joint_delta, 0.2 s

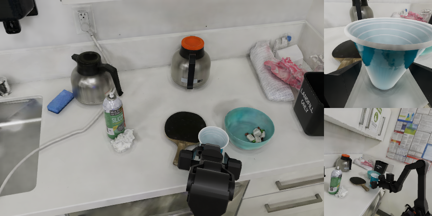R joints 2 111 30 61 -1 0, 437 16 53, 94 4 -34, 4 -100 0, 86. Camera -206 16 870, 69 18 -70, 27 -96 2

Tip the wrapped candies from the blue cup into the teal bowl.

R499488486501500499500
